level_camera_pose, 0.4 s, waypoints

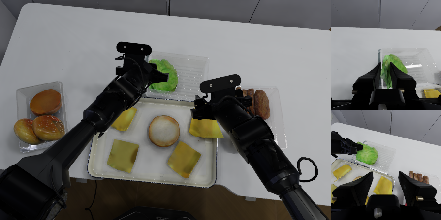R 126 607 247, -16 73 66, 97 -1 24, 69. L -42 661 362, 21 71 67, 98 -10 -20, 22. Camera 759, 1 95 33, 100 -1 0
R531652312484573566597499524069 L489665341521571567598490480022

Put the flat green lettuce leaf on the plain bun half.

R531652312484573566597499524070 L491666340522571567597489480005
